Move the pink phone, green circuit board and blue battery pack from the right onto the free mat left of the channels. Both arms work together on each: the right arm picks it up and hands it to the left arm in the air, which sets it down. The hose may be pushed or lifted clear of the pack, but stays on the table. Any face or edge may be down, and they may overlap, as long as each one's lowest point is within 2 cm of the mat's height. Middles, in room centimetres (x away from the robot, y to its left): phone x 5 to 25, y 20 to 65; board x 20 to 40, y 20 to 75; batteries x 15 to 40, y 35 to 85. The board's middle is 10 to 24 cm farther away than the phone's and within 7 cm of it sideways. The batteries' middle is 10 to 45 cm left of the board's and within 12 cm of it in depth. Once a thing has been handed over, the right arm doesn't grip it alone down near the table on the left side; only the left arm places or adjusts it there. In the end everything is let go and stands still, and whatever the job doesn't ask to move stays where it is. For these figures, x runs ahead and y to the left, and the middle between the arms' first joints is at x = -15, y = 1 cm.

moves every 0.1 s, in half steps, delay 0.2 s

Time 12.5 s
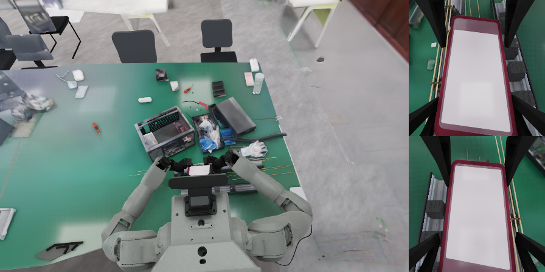C556 R495816394429571497494499600089e609783318 L477818393577564503504500400084e387794295

hold
R509492503 L496496501
R518484505 L491498501
R525480517501500494500 L470498498
R535484527501502490500 L453500495
R541486547503502486500 L424504483
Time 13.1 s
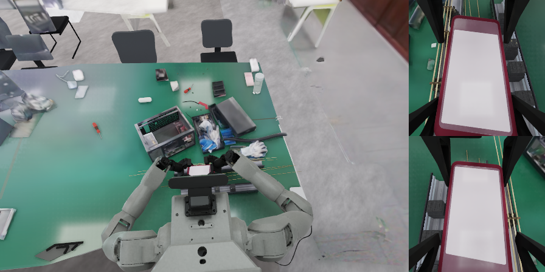C556 R497814395430571496494499600089e610782320 L476817393578563503503500400084e385793294

R544490560505502482500 L408510469
R550498580506502477500 L395516449
R546504589507502474500 L388520439
R546508599507504471500 L391522428
R526500562506502484500 L430520448
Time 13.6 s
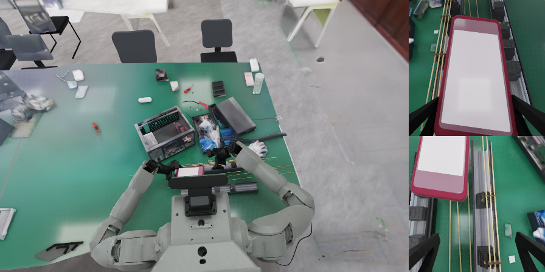C556 R509813410443582500494496600089e611776328 L454818387578562504504502400084e374787284

R519498562505500485500 L436518449
R513506534502500489500 L458508465
R524512558505502485500 L438510457497498502490
R515498541503502491500 L447514463
R526504562505502485500 L438510457
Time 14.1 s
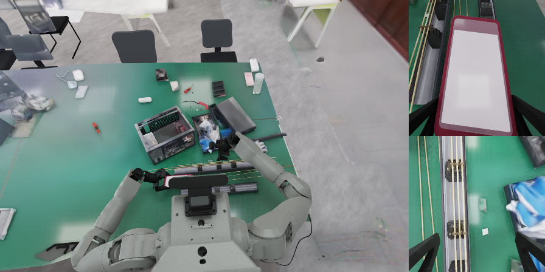C556 R516815426457590505496493600089e608770339 L437821375577563503504500400084e363778270

R514500539503500491500 L449512462
R525506560506502487500 L441512457
R516500540505500492500 L449514462
R527510556504502488500 L439510458
R514502536502500492500 L446514461
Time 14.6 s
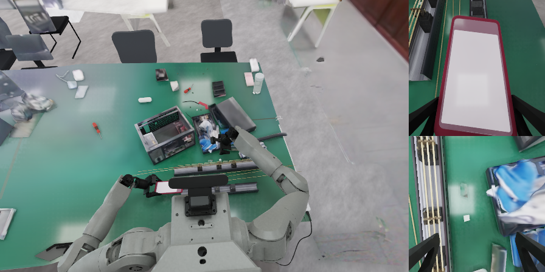C556 R522816437466594508496490599089e605767345 L425822367577563503504500400084e358770261

R527506559505502490500 L439512458
R514502536504500495500 L445514460
R527506556505502490500 L440512456498498501490
R516506535503500493500 L447516459
R526514550505502492473e473500520 L438516452
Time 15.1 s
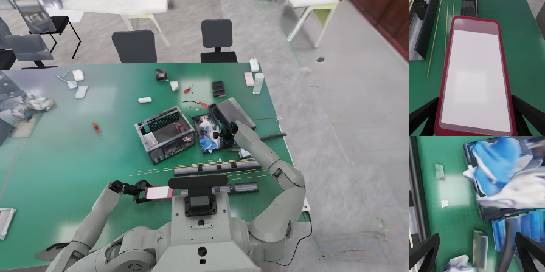C556 R529818449474596512496487599089e600764351 L410823358577564504505501400084e353762252

R512504533503500498473 L451520458
R522514548503502493486 L433522448
R522520555503500493495 L420534447
R527524563505502492494 L406542444
R513524546504500495493 L421558452495498503490
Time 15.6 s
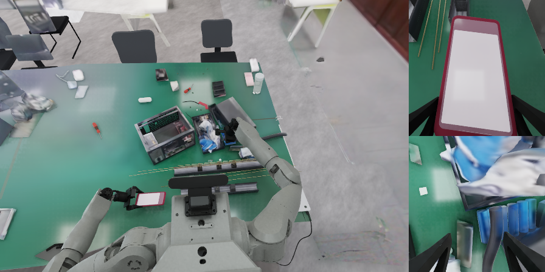C556 R535821460479597515497484599059e596763355 L396826350577563505504502400084e352757246

R506528532 L440556463
R499528517502500499500 L458542480
R495528508 L463534488
R496518501 L477516498e508514502
R496510501 L489504502e507510500
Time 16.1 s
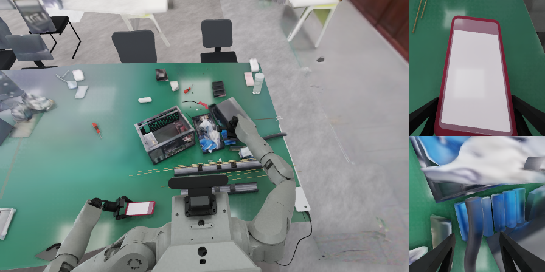C556 R538826468481597518497482598052e589762359 L381839341577564504505499400084e352756242

R497504499 L499498503
R499504498 L498500501
R499504498
R501504497
hold
R497520499499498498500 L498516501
R497536499499496498500 L498534501498500501490
R490550499 L499544503498500501490
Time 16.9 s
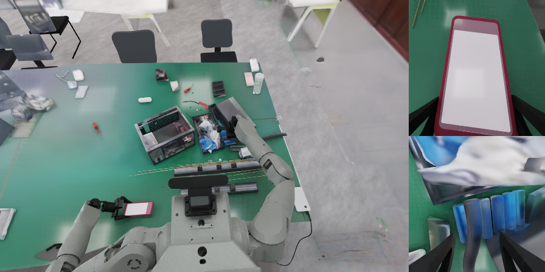C556 R537827468482597518496481598052e587763359 L380840341576565504505500400084e354758242

R487554499500496500500 L499548503
R488548500 L499536506
R491540501 L499522506
R500500500 L500500500500500500490
R500500500 L500500500
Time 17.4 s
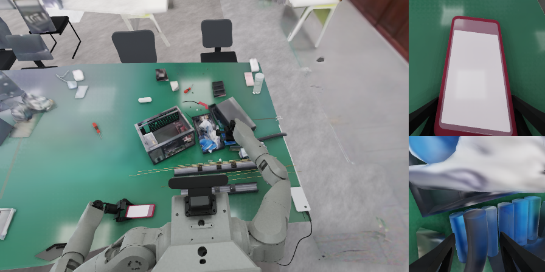C556 R536839469482597517494482598052e583766359 L380848340576565501504497400084e355762245

L502504496
R504504502 L501504497
L499504496
L499504496
L501502497
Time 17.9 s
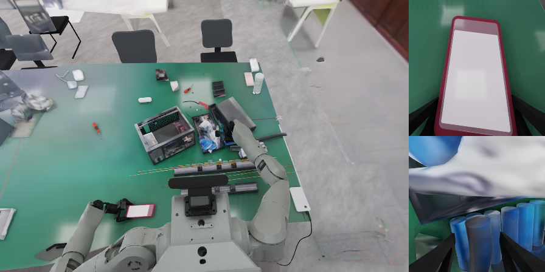C556 R535840468482597516493482598052e582766359 L380848340576565502504497400084e355762245

R501504502500500500460 L501502497
R499510503500500500460
R499512503501502502475
R494512502501500502493
R494508502500500500493 L500500500500500500514
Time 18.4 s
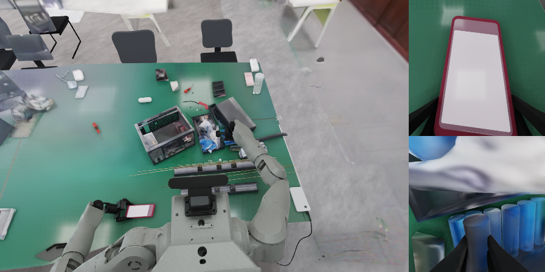C556 R536841469482597517494482598020e581766360 L380848340576565502504497400084e355762245

R494504499498500501493 L500500500500500500508
R494500499 L500500500500500500507
R494500499
R496500501
R494500499
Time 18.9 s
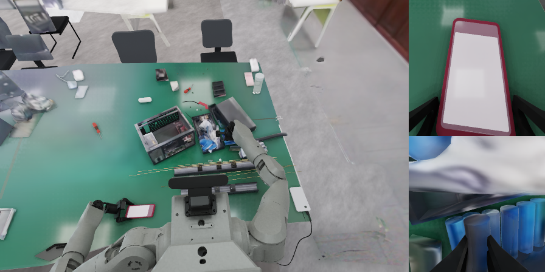C556 R536841470482597517494481598019e580766360 L380848340576565502504497400090e355762245

R496500498
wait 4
R514496500 L498484501
R530492502 L496470501
R559492502502496496490 L502448506
R587492505503494493490 L509432513
